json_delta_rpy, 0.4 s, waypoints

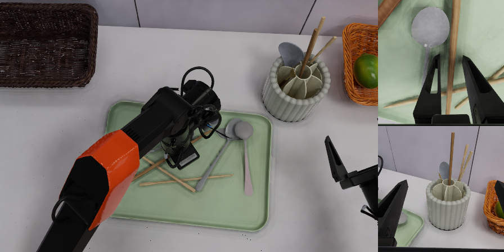R 314 -249 235, 92 38 7, 38 -93 1, 96. L 326 65 17, 0 0 -100, -81 -59 0, 24. Camera 71 27 925, 33 2 -94, 5 -100 0

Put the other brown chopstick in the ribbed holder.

{"right": {"position": {"x": 0.1, "y": -0.2, "z": 0.3}, "rotation": {"roll": 0.0, "pitch": -0.1, "yaw": 0.0}, "grip": 1.00}, "left": {"position": {"x": 0.7, "y": 0.7, "z": -2.8}, "rotation": {"roll": 0.1, "pitch": 0.2, "yaw": 0.0}, "grip": 0.00}}
